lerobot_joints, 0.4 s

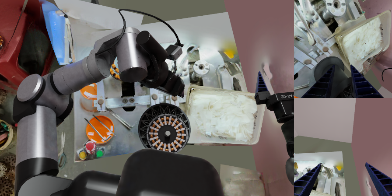R joints 4 -37 -29 -138 -59 57 -94, 438 -312 280, 93 26 -27, 28 -96 2, 103. L joints -66 36 -37 -100 82 87 40, 352 -43 179, -2 -52 -85, -30 -81 50, 38. Camera 136 16 1036, 21 4 -98, 17 -98 0
{"right_j1.pos": 3.9, "right_j2.pos": -37.1, "right_j3.pos": -29.5, "right_j4.pos": -137.6, "right_j5.pos": -58.5, "right_j6.pos": 57.0, "right_j7.pos": -94.5, "right_grip.pos": 100, "left_j1.pos": -65.9, "left_j2.pos": 35.9, "left_j3.pos": -37.1, "left_j4.pos": -100.2, "left_j5.pos": 81.8, "left_j6.pos": 87.2, "left_j7.pos": 40.4, "left_grip.pos": 36}

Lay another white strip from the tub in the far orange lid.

{"right_j1.pos": 3.9, "right_j2.pos": -37.1, "right_j3.pos": -29.5, "right_j4.pos": -137.6, "right_j5.pos": -58.5, "right_j6.pos": 57.0, "right_j7.pos": -94.5, "right_grip.pos": 100, "left_j1.pos": -84.7, "left_j2.pos": 21.3, "left_j3.pos": -57.0, "left_j4.pos": -92.5, "left_j5.pos": 79.5, "left_j6.pos": 85.1, "left_j7.pos": 61.3, "left_grip.pos": 37}
